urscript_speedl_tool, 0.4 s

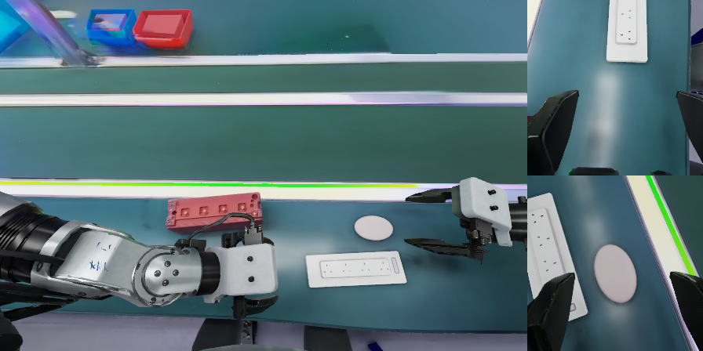R 240 366 85, -68 70 20, 30 2 95, 67. L -1 369 7, 71 70 4, 6 -1 -100, 72. Camera 456, -3 91 42, 100 3 0

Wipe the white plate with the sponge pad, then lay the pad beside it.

halt
